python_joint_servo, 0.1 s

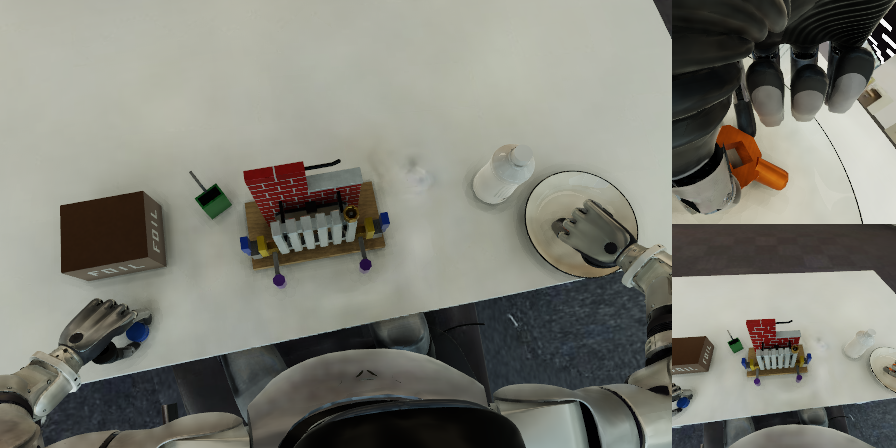R joints 1 -72 21 41 -98 -19 -55, 246 -388 21, 42 -34 -84, -60 -80 2, 35, tips -8 -67 138, -8 -116 137, 3 -76 82, 19 -75 79, 34 -83 75. L joints -1 83 -67 38 31 -46 50, 136 330 9, -9 -19 -98, 91 -41 -1, 28, tips -11 76 133, -12 117 132, 1 81 78, 15 83 79, 31 83 74. Camera 83 26 718, 28 -2 -96, -8 -100 0
right.servo_j([0.012, -1.253, 0.372, 0.712, -1.702, -0.326, -0.965])
right.gripper.move(0.035)
right.move_thumb(-0.008, -0.067, 0.138)
right.move_index(-0.008, -0.116, 0.137)
right.move_middle(0.003, -0.076, 0.082)
right.move_ring(0.019, -0.075, 0.079)
right.move_little(0.034, -0.083, 0.075)
left.servo_j([-0.018, 1.444, -1.174, 0.664, 0.543, -0.799, 0.865])
left.gripper.move(0.028)
left.move_thumb(-0.011, 0.076, 0.133)
left.move_index(-0.012, 0.117, 0.132)
left.move_middle(0.001, 0.081, 0.078)
left.move_ring(0.015, 0.083, 0.079)
left.move_little(0.031, 0.083, 0.074)

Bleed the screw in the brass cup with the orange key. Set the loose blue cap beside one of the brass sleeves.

right.servo_j([0.011, -1.252, 0.372, 0.712, -1.702, -0.325, -0.965])
right.gripper.move(0.023)
left.gripper.move(0.018)
